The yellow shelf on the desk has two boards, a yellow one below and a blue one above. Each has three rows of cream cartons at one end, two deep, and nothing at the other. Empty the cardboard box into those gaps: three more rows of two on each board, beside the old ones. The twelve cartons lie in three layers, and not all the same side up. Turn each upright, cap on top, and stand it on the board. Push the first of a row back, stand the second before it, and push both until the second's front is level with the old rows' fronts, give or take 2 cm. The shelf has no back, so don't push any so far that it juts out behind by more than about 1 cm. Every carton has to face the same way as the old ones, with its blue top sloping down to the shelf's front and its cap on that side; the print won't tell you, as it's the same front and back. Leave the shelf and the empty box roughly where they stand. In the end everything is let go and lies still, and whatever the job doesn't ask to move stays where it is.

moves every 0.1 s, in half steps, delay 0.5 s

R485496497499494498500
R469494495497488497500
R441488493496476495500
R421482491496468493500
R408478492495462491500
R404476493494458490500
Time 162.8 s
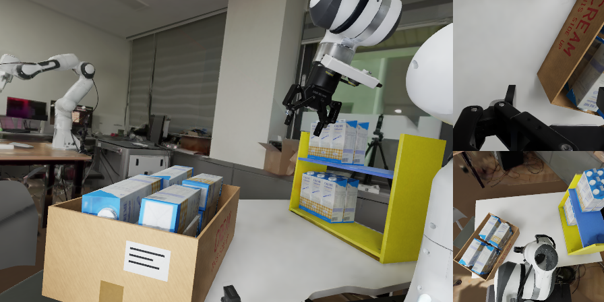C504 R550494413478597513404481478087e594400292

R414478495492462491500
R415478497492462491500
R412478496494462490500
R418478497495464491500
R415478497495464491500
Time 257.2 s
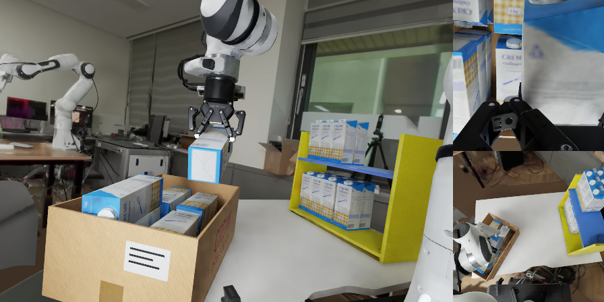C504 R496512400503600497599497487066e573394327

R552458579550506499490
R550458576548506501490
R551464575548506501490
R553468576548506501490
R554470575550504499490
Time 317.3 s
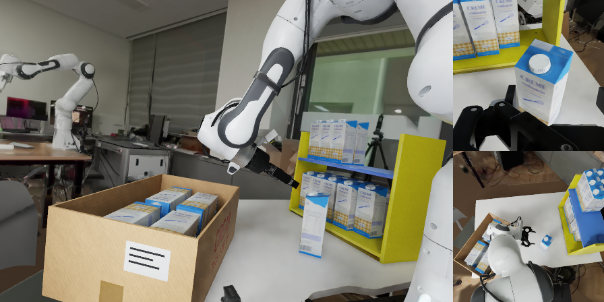C504 R561533445590542516516503401087e556419373

R509568532493542495500
R513566515493528495500
R518560500493518495500
R524552488493514495500
R527544485495512497500
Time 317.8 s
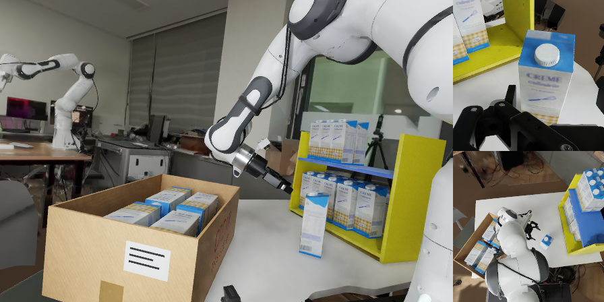C504 R564541454589543482480502402087e553437386

R525538486496510495500
R522536486496508495500
R519538486497508497500
R519540486497506497500
R519540486499506496500
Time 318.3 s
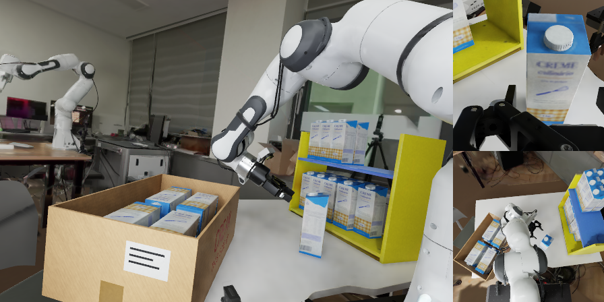C504 R568549457585542470466501406087e552449392

R519540486499506496500
R515538487499506496500
R511536488
R508534488
R506532489
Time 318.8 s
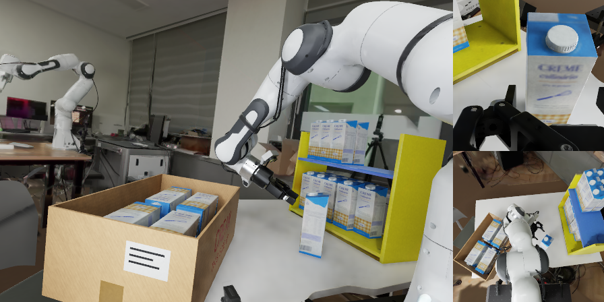C504 R571550456585542467464500407087e554451393

R506532489
R506532489
R506528492
R503520495
R498510501
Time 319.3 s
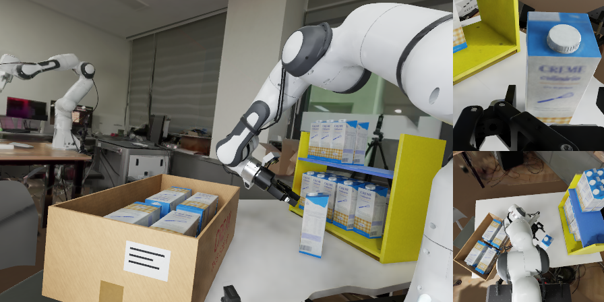C504 R572551456585541466463499407087e554451394

R497502505
R497496505
R497496503
hold
hold
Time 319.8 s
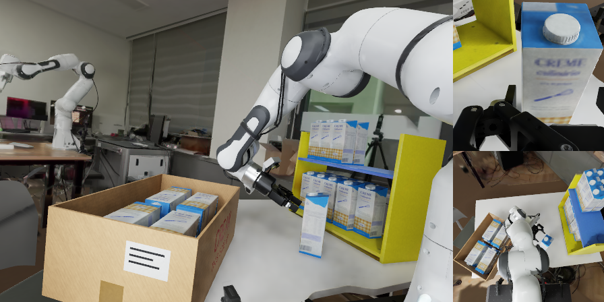C504 R574556454585540465462500408087e554454395

R499498496
R499498496
R499498496
R500498497
R502498496
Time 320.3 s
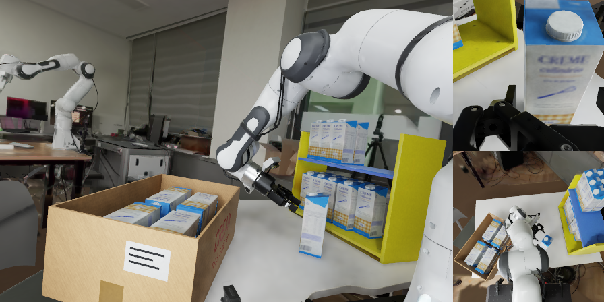C504 R573556455585540465462500408087e554454395

R502498496
R502498496
R502498496
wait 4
R500498497500496500500
R499498496500494500500
R505502496501492502500
R513504500501492502500
R524510500503492500500
R535514501504492502500
R547520499504492502500
